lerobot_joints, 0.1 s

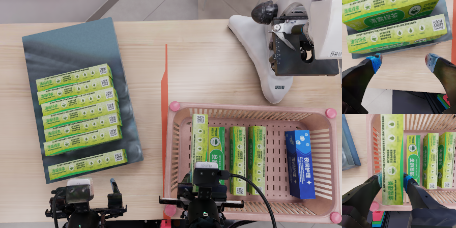R joints -16 4 -26 118 -11 -30 -71, 224 -81 146, 52 -4 -86, -7 -100 1, 27. L joints 20 -41 31 119 -25 44 40, 211 168 120, 60 8 -79, 2 -100 -9, 79. Camera 292 -18 714, 13 -1 -99, -3 -100 0
{"right_j1.pos": -16.4, "right_j2.pos": 4.3, "right_j3.pos": -26.2, "right_j4.pos": 118.2, "right_j5.pos": -11.5, "right_j6.pos": -30.0, "right_j7.pos": -70.5, "right_grip.pos": 29, "left_j1.pos": 20.5, "left_j2.pos": -41.4, "left_j3.pos": 31.3, "left_j4.pos": 119.3, "left_j5.pos": -24.7, "left_j6.pos": 44.2, "left_j7.pos": 40.0, "left_grip.pos": 85}

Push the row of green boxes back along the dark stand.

{"right_j1.pos": -16.4, "right_j2.pos": 4.3, "right_j3.pos": -26.2, "right_j4.pos": 118.2, "right_j5.pos": -11.5, "right_j6.pos": -30.0, "right_j7.pos": -70.5, "right_grip.pos": 0, "left_j1.pos": 24.9, "left_j2.pos": -32.8, "left_j3.pos": 24.9, "left_j4.pos": 113.9, "left_j5.pos": -26.6, "left_j6.pos": 42.7, "left_j7.pos": 31.8, "left_grip.pos": 87}
